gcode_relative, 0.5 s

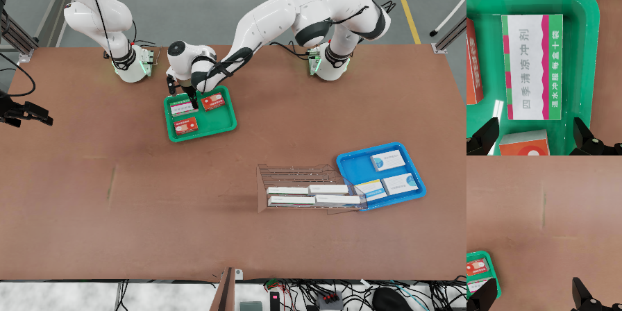R 533 -553 452, -8 1 -100, 4 -100 -1, 89. L 196 -178 44, -2 2 -100, -97 -26 2, 88. Camera 848 28 1052, -34 -1 -94, 0 100 -1

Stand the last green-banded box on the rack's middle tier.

T2 G91 G1 X-0.1 Y-0.2 Z-16.7 A0.1 B0.1 C0.0 S87.6
